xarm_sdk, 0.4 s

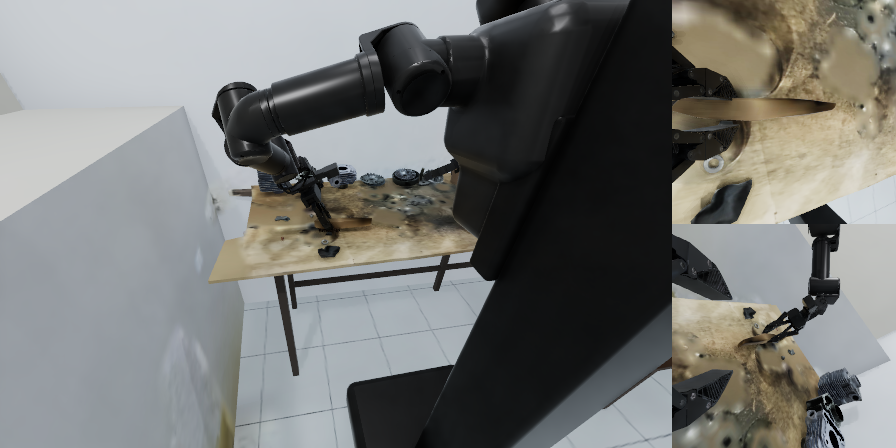R 359 -41 185, -3 94 -33, 84 -16 -53, 84. L 333 324 31, -4 -44 -90, -99 11 0, 30. Camera -447 413 555, 82 -12 -55, -15 -99 0
right.set_servo_cartesian([358.9, -41.1, 185.3, -122.3, -51.5, 28.1])
right.set_gripper_position(696)
left.set_servo_cartesian([333.4, 323.7, 31.1, -179.7, -26.1, -96.5])
left.set_gripper_position(246)

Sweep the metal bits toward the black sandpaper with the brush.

right.set_servo_cartesian([358.7, -40.9, 185.4, -122.1, -51.5, 28.0])
right.set_gripper_position(703)
left.set_servo_cartesian([307.5, 330.1, 32.1, -180.2, -26.1, -95.1])
left.set_gripper_position(158)
